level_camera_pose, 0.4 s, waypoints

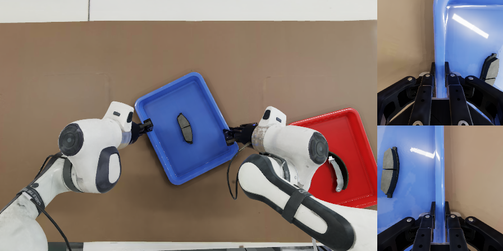R 127 835 71, -45 87 19, 84 35 41, 16. L -153 836 77, 31 94 15, 84 -34 41, 16. Camera 865, -1 99 11, 100 1 0
R532709268455587519584535541016 L462709269531594515584466541016

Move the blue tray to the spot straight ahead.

R532709268455587519584535541006 L461709269531594515584466541005
